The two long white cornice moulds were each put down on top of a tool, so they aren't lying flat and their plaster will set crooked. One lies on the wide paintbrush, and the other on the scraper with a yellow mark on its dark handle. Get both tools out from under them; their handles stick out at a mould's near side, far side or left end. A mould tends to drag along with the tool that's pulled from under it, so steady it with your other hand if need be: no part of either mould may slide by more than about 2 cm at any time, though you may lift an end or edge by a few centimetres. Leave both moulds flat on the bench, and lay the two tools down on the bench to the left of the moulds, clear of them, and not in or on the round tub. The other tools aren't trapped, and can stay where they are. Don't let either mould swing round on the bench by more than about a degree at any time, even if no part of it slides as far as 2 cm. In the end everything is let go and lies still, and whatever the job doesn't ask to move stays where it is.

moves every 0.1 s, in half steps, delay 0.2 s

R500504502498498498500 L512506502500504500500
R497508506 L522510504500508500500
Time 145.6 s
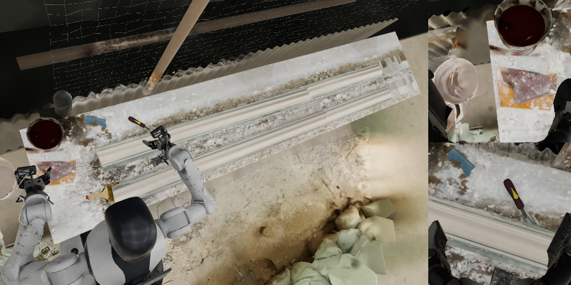C565 R588929359449558563578500563121e663930265 L455924304481559578597501523120e452935194

R497512508497496495494 L543522508498518500487e482482485
R494514509495494495494 L561528511498524500487e477478484
R497510508497496495500 L540524505498516502492
R497512508497496495495e512478514 L544524506498516502485
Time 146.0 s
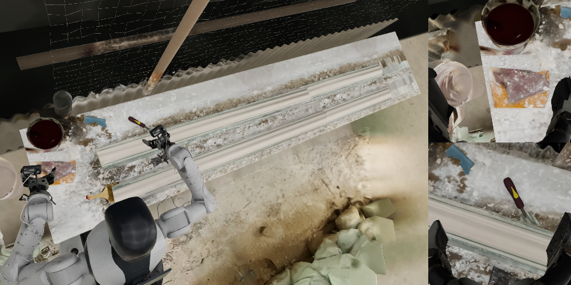C565 R587931360449560561576500565117e663928267 L462926306488559580599500514113e451934193

R494516509495494493495e513474519 L555530508498522502486
R498518514495494493500 L565534510498526500491e492492501
R497510508 L539522507498514498500e486486500
R496512509497496495493 L535522506498514502486
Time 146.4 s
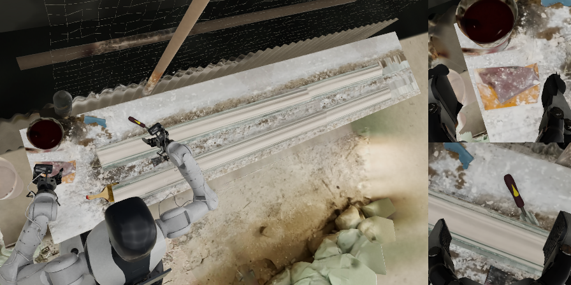C565 R586934362449564557574499567111e664925270 L473932308500560580600501499095e450933192

R494520513496494491493 L553526511500520502486
R495524515494492491495 L565532512498524500492
R496514509495496495500e503480519 L539520507498516500500
R496514511495496493492e500480520 L539518507498516500486
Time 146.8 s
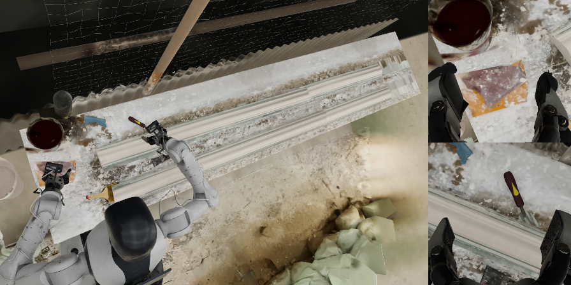C565 R585937364450568554571498570104e664923274 L483937309510561579599502486082e449932193

R493520515496492491493 L555524512500522500486
R493524519494492491500 L567532512498524500492
R496514511495496495500 L539520507498514500500
R494514511495494495492 L539518509500514500486
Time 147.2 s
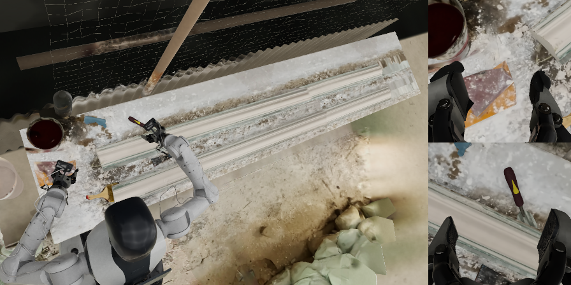C565 R585941367451573549568497573097e663920279 L493942311521561576596502471069e450934196

R493522515494492491492e487488526 L555524512500522500486
R493524519494492491495e484486532 L567532512498526500491
R496512511497494493500 L539518509498514500500
R496514511495496495492 L539518509498514500486
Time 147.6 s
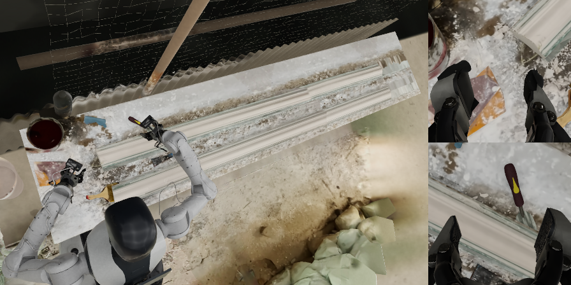C565 R583946370453577543564496577090e659919284 L504947313532562572591502458055e452936200

R493522515493492493492 L555524510500522500486
R491524519494492491495 L567530512500524500492
R494512511495496495500e492484521 L539518509498514500500
R492514511495496495493e494478521 L539518509498514500486
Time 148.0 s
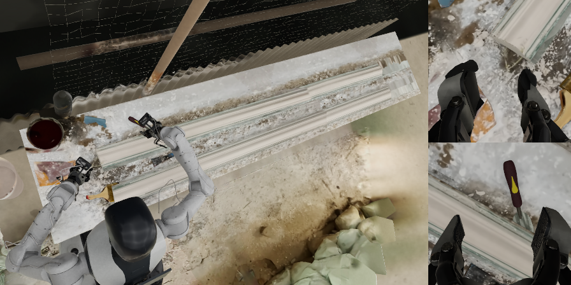C565 R583949373456581538560496580083e656919288 L514951314541563566584502446042e455937205

R499520518496494489493 L553526511500520502486
R493524517494490489495 L567530512498526500492
R492514511495494495500 L539518509498516500500
R494514513495496495492 L537518509500514500486
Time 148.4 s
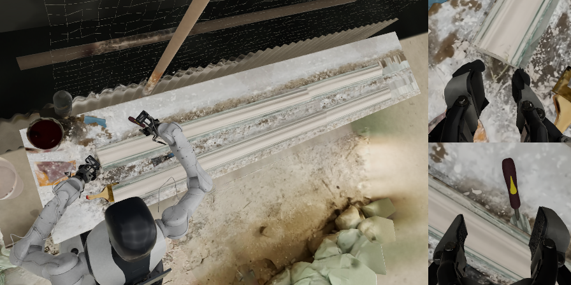C565 R582953375459585532557496582076e652917293 L525956316550563559576502435028e458938211

R495522515494492491493e481482525 L555526510500520500486
R491524517494492491500e479476529 L567530512498524500492
R496512513497496495500 L539518509498514502500
R494512511495496495493 L537520511500512502492
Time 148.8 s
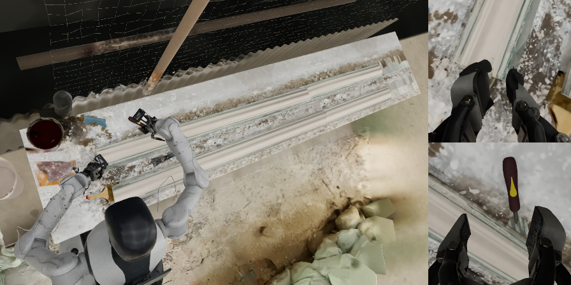C565 R580958378462589527552497585069e647916297 L535961318558564551566501425015e461939217

R493520515494492491493 L550530513500518500492
R491522517494492491495 L559534513498520500500
R491518515495494493494e478478522 L546534514498512500495
R494516511495494495494e484474520 L536532513500506500500
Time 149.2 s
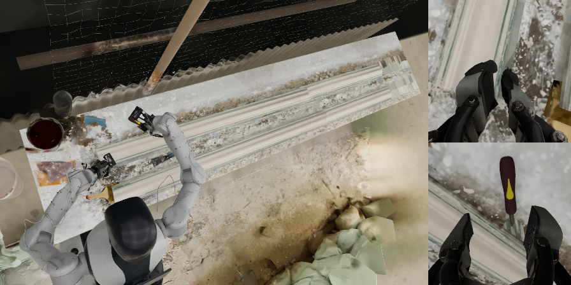C565 R580961381465591521548498588062e642914301 L545967320563564543556501417004e466939224

R500512512497496493500 L529530509500506500500
R498510510497498495500 L523524508
R495508505496496497500 L515522507
R499508506499496496500e492482511 L511518504
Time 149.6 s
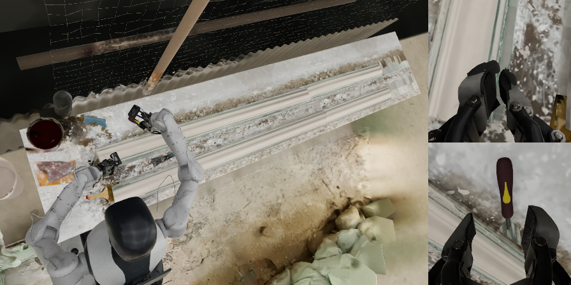C565 R579965383468593517545499589056e638911305 L552973322565564540551501414000e471939228

R497506504e496478509 L509516504
R499504504498498498500 L508514503
R501504504 L508512503
R499504504498498498500 L506510501
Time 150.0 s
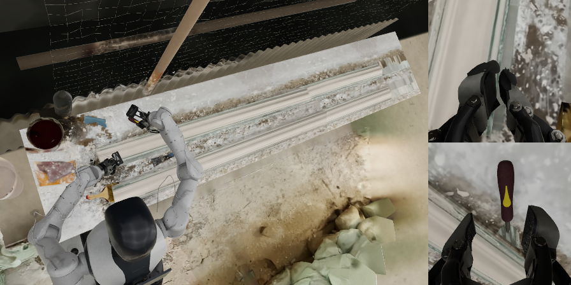C565 R578966384470594515543499590056e636909306 L554976323565564540551501414000e473939229

R497506504499498496495 L506510501
R497508506497498495495e486482512 L504512501
R497506504e492482509 L502508498
R501498504 L502504498
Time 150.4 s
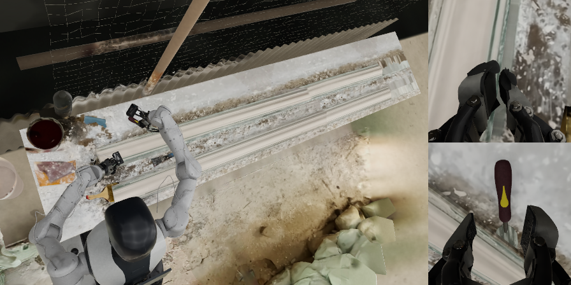C565 R578968385471595514542500591053e634908307 L555978324565564540551501414000e474940230

hold
hold
hold
R498512502 L500504498498502500500
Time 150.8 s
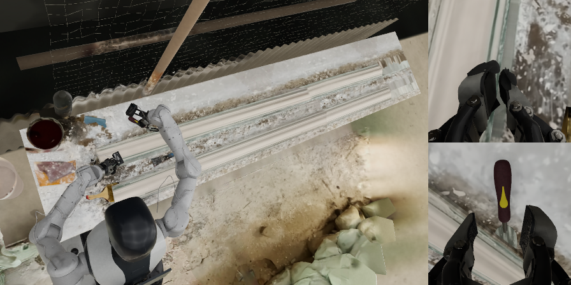C565 R578968385472595513542500591052e633906309 L555979324565564540551501414000e474940230

R498524502502498500500 L498508500
R497548504500496500500 L496510501
R497562504 L496508501
R498548500498498500500 L496506501
R496538499 L496506501
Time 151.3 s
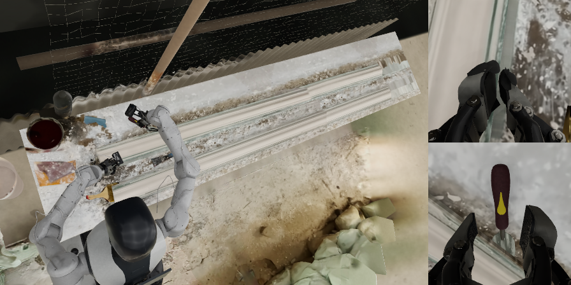C565 R577973387471595513540499591052e631908309 L554980323566565539550500414000e474940230

R498536502 L496506499
R498536498 L496506499
R500530498500498498500 L494506499
R498524498 L494508499
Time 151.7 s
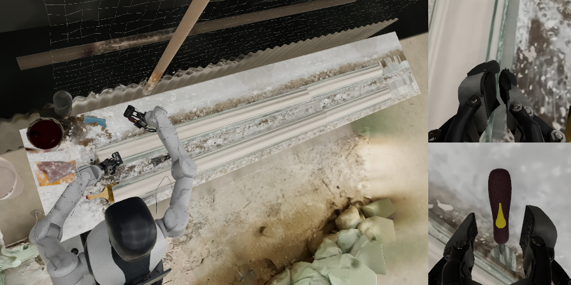C565 R576981387471595513540500592052e628910309 L554981324566564539550500413000e474940230

R498520498 L494508499
R500516498 L494508499
R500516498 L492510499
R498516498 L492510501
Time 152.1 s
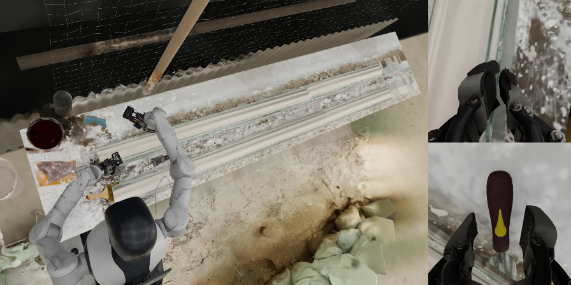C565 R576985387471595513539499592052e626911309 L554981324567564539550501413000e474940230

R498514498 L490514500
R500514498 L488518500
R500510498498500500460 L488516500
R500506498498500500460 L488516500
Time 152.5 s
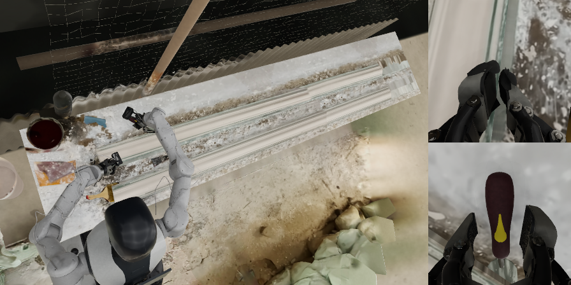C565 R576988387471595513539499592052e625912309 L554982324567563539549501413000e474940230

R500502498500500500461 L488516498
R500502498500500500473 L488516498
R500502498500500500473 L488516500
R500502498500500500473 L488516500
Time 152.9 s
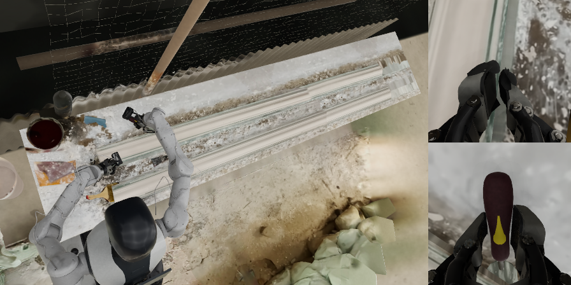C565 R576988387472595513539499592028e625912309 L554982324568563539549501413000e474940230

L488516498
L488516498
L488516500
L488516500
L488516498
L488516498
L488516498
L488516498
L488516500
L488516500
L488516498
L488516498
L488516498
R498496500504500503490 L488514500
R498490498509500504490 L488514500
R501480496517498507490 L488514498
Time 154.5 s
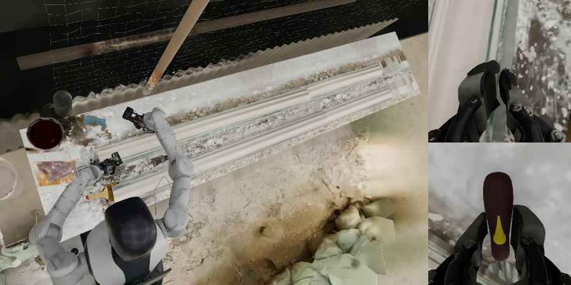C565 R576988387471595514539499592028e626912308 L554982324568563539549501413000e474940230

R499472496521498510490 L490512498
R499470496523500510490 L490512500
R497468493525500510490 L490512500
R496468491525498510490 L490512500
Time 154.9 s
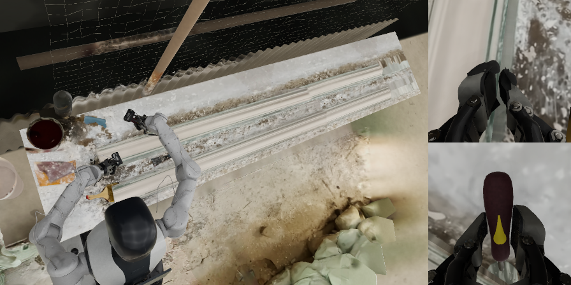C565 R576985387467591525540489591028e637913304 L554981324568563539549501413000e474940230

R494468491525498510490 L488512500
R492468490524498512490 L488512500
R490466488524498512474 L488512500
R492474490517498509474 L488514500
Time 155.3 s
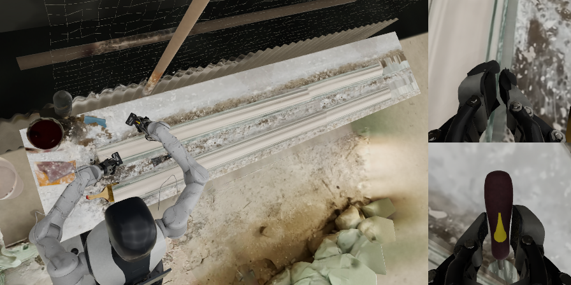C565 R577980386462582541541475588026e648913299 L555981323568563538549500413000e474940230

R489482492511496506474 L488514500
R484486497507496505490 L487514502
R480486500505498505475 L487514502
R475486504505498505475 L488514500
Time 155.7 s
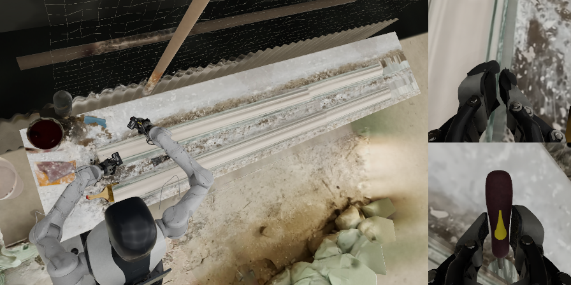C565 R577976385458576550542467585025e654912295 L555981323568563538549500413000e474940230

R467484504505498505475 L488514500
R460482507505498507490 L488514500
R455480510505496507490 L488514500
R453476512503496507490 L488512500
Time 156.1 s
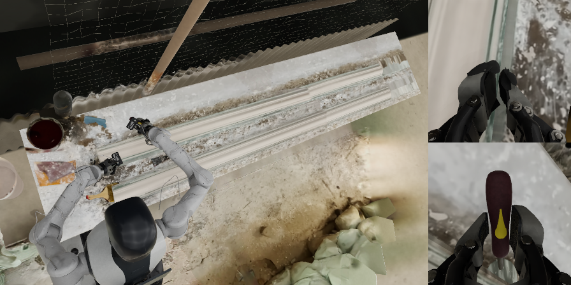C565 R576977385459575552542466584025e653912295 L555981323567563538549500413000e474940230

R463478514503498505481 L490512500
R483494513 L490510500
R500500500 L500500500500500500500
R500500500
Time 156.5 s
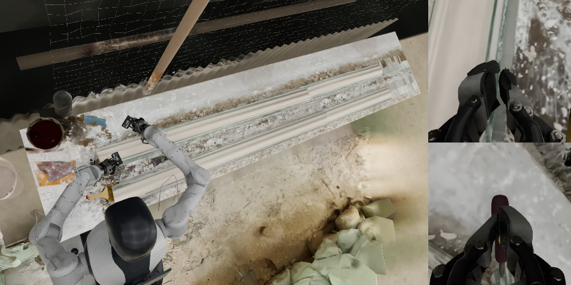C565 R568975386455573551542466584000e650914297 L554982324567563539549501413000e474940230

hold
R497498504
R499498504
R501498504
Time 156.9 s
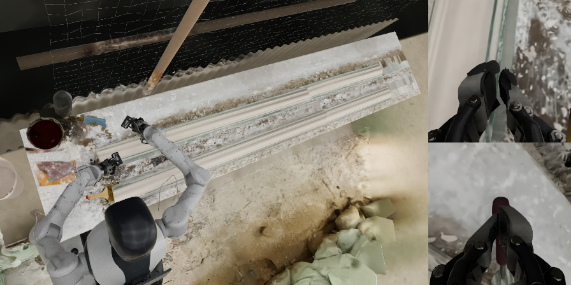C565 R568975386455573552542466584000e649914297 L554982324567563539549501413000e474940230

hold
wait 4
R500500500494500499514
R500502502490498498508 L500500500
R499502508482498497515
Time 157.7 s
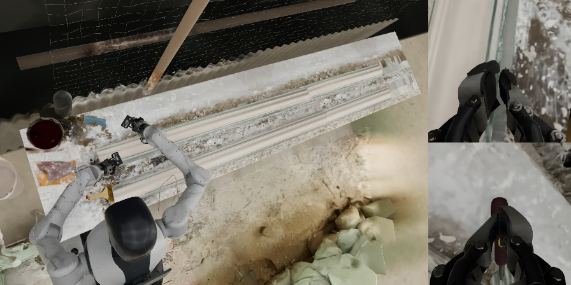C565 R568975386455573551542466584001e648914298 L554982324567563539549501413000e474940230

R498504512474500495510 L500498500
R497502518470500497524
R497500518468500496518
R498504520470500497523
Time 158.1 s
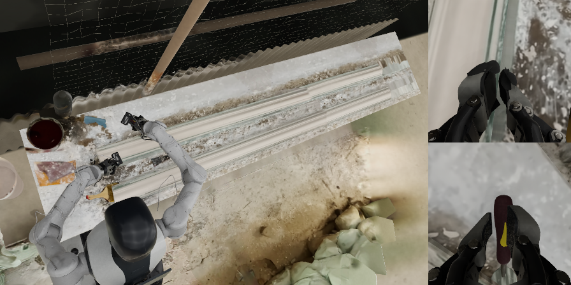C565 R568977387457582538539479590020e642913301 L554982323567563539549500413000e474940230

R495508517474500497515
R498520514482502497512
R499526508490502498505
R500522502
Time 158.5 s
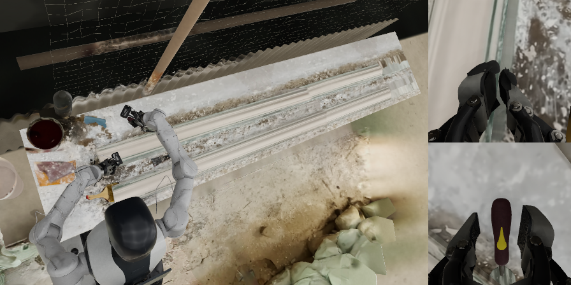C565 R567979390459589520538497592047e630912308 L554982323567564538549500413000e474940230

R500518500
R500518500
R500520498
R501518496
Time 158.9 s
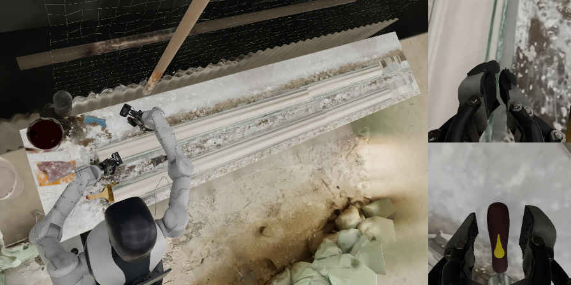C565 R567983391459590518539499592051e624912309 L554982323567564538549500413000e474940230

R499512496
R498512498
R498514498
R501516496
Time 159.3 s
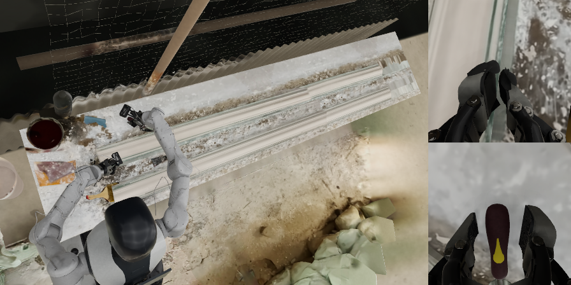C565 R567986391459590518539499592051e623913309 L554982323567564538549500413000e474940230

R501512496
R499508496
R498506498498498500460
R498504498498498500460
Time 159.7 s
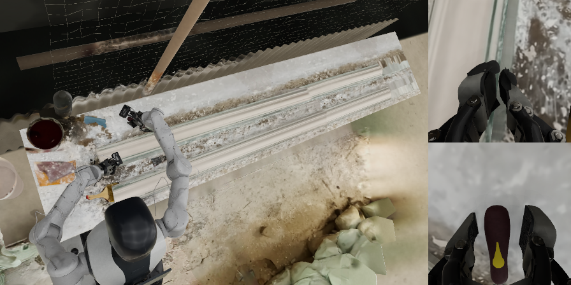C565 R567988391459590518539499592051e623913309 L554982323567564538549500413000e474940230

R500500500500500500462
R498500500500500500471
R498500500500500500471
R500500500500500500471
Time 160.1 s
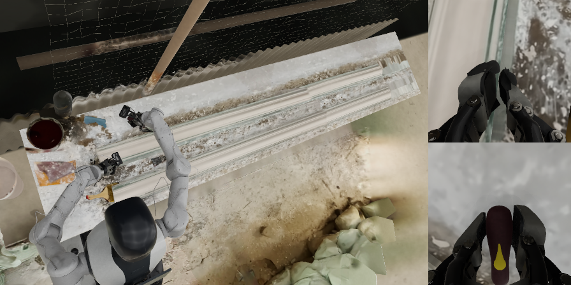C565 R567988390459590517538500592029e622913309 L554982323567564538549501413000e474940230

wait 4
R500494500506500501490
R500488500509500504490
R500480500513502506490
R501476504517504509490
R509478518513512508490
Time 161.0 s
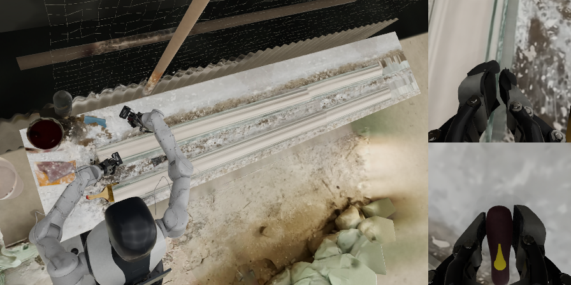C565 R567987390459589521539496592029e626914308 L554982323567564539549501413000e474940230

R517482531507520507490
R521484540505526507490
R525484543505528507490
R527482543503526507490
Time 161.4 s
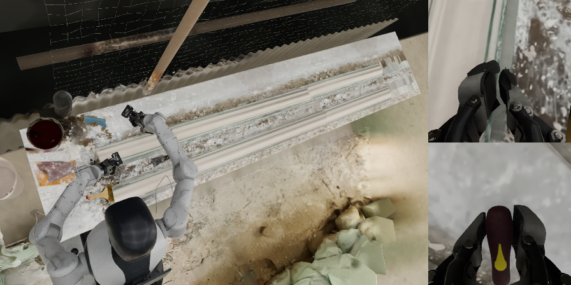C565 R569985394458585532548492587029e632915306 L554982323567564538549501413000e474940230

R527482541503526507490
R531482542503528507490
R531480540503528507490
R534480539505528507490
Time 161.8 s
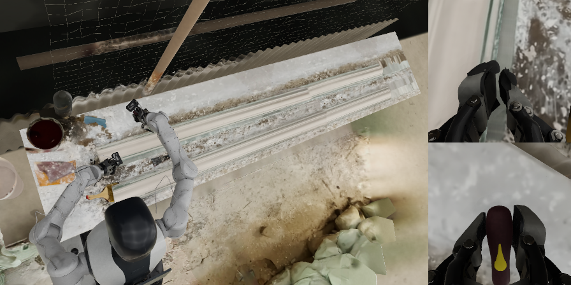C565 R575983401462583540564493576029e631915306 L554982323567564538549501413000e474940230

R534482537505526507490
R536484535503526509490
R539482533503528509490
R541482532503528507490
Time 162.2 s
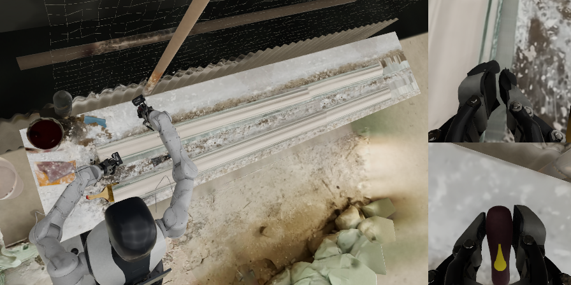C565 R581981408467581548578494562029e632915306 L554982323567564538549501413000e474940230

R542484528503526507490
R542484526504524509490
R540482523506524509490
R530474515511516508490
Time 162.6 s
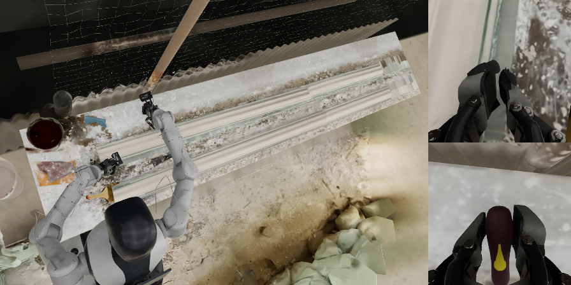C565 R589979413473580554588498547029e632915305 L554982323567564538549501413000e474940230

R517466505517506509490
R512460500521502510490
R511458498521502508490
R509458496521502508490
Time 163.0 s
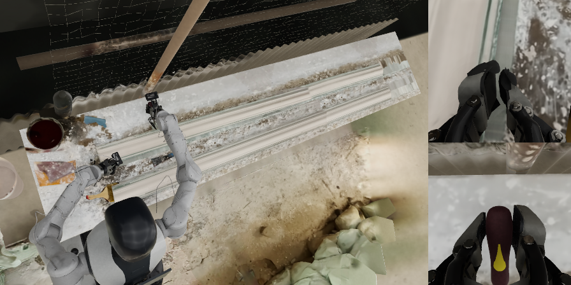C565 R593976414474574563592500538029e638916302 L554982323567564538549501413000e474940230

R507458495521500508490e538512470
R505458493521500508490e536512470
R505458493523500510490
R505458493523500510490
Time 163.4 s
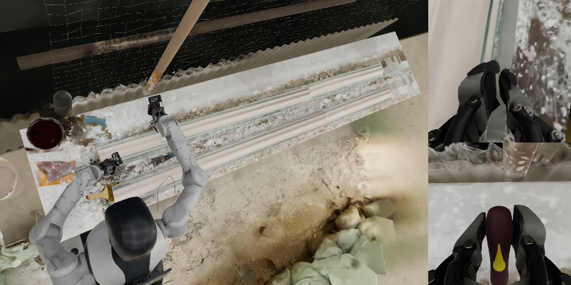C565 R595969412471563572593500538029e647918296 L554982323567564538549501413000e474940230

R508458491523500510490
R505464493519500507490
R505470497515500505490
R502478500509500504490
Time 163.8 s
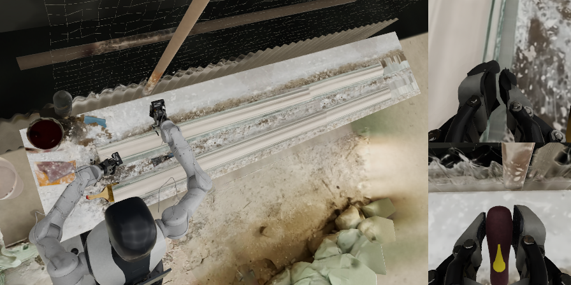C565 R596963410468551580593500538029e653918291 L554982323567563538549500413000e474940230

R501484504
R501486504
R501486504
R501486506
